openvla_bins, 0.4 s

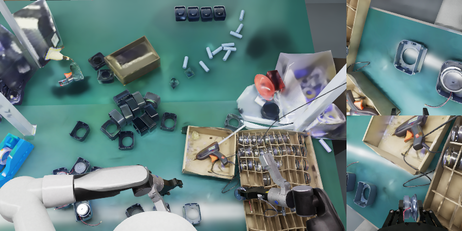R 269 285 1148, -52 8 85, 84 -13 53, 26. L 1 281 1161, 42 32 85, -82 53 21, 51. Camera 1269, 2 -43 -90

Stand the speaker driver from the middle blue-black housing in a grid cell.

163 136 123 141 150 134 38 114 146 123 104 95 85 184
